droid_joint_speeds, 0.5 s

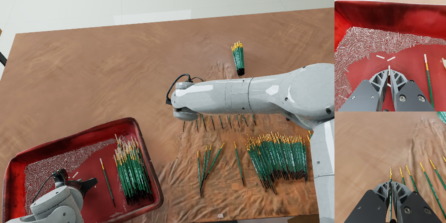R joints -172 74 139 -82 163 -6 -51, 548 -90 12, 49 -14 -86, -28 -96 0, 4. L joints 156 -3 -117 -139 -113 -1 63, 296 316 17, 47 19 -86, 37 -93 0, 2. Camera 97 47 751, 51 -7 -86, -14 -99 0

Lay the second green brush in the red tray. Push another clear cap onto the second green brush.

[0.04, -0.02, 0.00, -0.03, 0.01, 0.01, -0.01, 1.00, -0.02, -0.07, -0.04, -0.03, 0.00, 0.08, 0.03, 1.00]
